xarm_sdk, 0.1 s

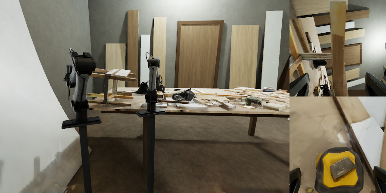R 439 -546 68, 52 -52 -68, -71 -71 0, 98. L 316 191 257, 88 -46 9, -13 -5 99, 74. Camera -889 233 333, 89 -41 -20, -42 -91 1
right.set_servo_cartesian([439.0, -546.3, 67.5, -179.8, -47.3, -44.9])
right.set_gripper_position(847)
left.set_servo_cartesian([315.8, 191.3, 256.8, 84.6, -6.3, 63.1])
left.set_gripper_position(641)

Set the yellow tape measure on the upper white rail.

right.set_servo_cartesian([441.6, -552.6, 56.7, -180.6, -49.9, -44.8])
right.set_gripper_position(850)
left.set_servo_cartesian([315.8, 191.3, 256.5, 84.6, -6.3, 63.1])
left.set_gripper_position(647)
